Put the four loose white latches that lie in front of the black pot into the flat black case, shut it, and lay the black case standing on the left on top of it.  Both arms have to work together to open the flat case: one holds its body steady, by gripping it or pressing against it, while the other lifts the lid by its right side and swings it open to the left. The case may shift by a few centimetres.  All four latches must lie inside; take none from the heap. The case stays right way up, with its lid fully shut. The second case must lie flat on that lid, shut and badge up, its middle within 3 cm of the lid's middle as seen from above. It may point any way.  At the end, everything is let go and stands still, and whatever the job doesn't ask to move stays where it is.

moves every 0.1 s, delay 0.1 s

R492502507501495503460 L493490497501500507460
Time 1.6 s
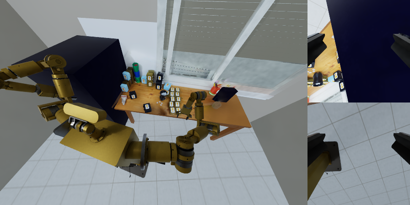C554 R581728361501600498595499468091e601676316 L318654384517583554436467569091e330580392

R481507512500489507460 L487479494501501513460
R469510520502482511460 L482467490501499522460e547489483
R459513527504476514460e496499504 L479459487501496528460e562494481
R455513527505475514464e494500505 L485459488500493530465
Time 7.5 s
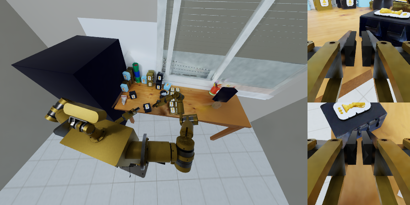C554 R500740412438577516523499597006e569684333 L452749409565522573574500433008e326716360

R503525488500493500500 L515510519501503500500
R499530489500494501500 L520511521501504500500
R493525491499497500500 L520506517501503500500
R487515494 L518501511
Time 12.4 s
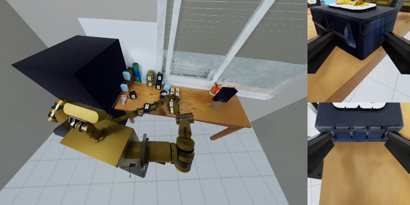C554 R491752411438578510515499599075e560683336 L474755406583522552553500415068e333712372

R498484500499499485500
R497480501498499482500
R491475503500498489500
R488473505501499498500
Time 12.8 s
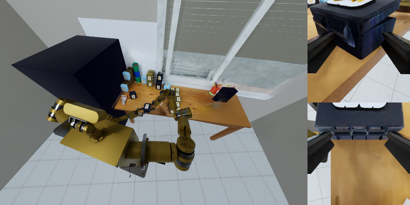C554 R491746411456590507516500599075e555675341 L474755406583522552553500415068e333712371

R487476503
R484476503
R480478503
R477479503
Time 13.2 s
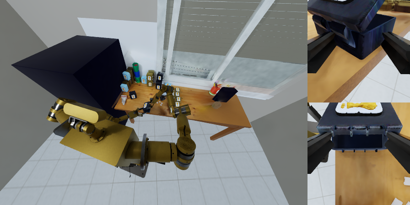C554 R487738412457590507515499599076e551669344 L474755406583522552553500415068e333712371

R475482504
R474484504
R474487503 L500500500500500500507
R475490503
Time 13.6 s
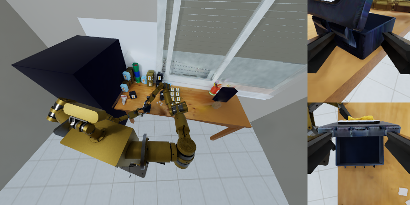C554 R476730414457590507515499599076e543663347 L474755406583522552553500415068e333712371

R477493503
R478495502
R482496502
R485498501
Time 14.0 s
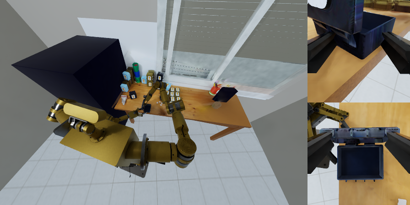C554 R468728415457590507515499599076e536658348 L474755406583522552553500415067e333712371

R492499500
R497499500
hold
hold
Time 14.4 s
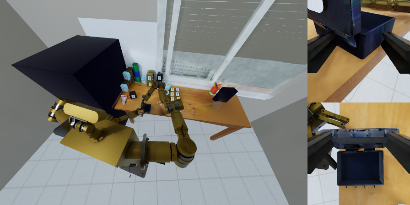C554 R465728415457590507515499599075e533656348 L474755406583522552553500415067e333712371

hold
hold
L500500500500500500515
L500500500500500500515
L500500500500500500511
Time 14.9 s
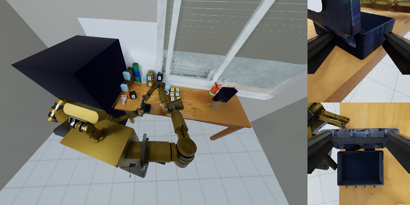C554 R465728415457590507515499599075e533656348 L474755406583522552553500415074e333712371

hold
hold
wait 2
L493500496
L486499491
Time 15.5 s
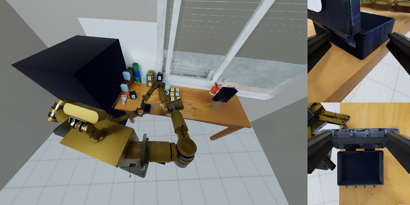C554 R464728415457590507515499599075e533656348 L473755406583522552553500415080e332712371

L480495487
L476491484
L483480485
L493470488
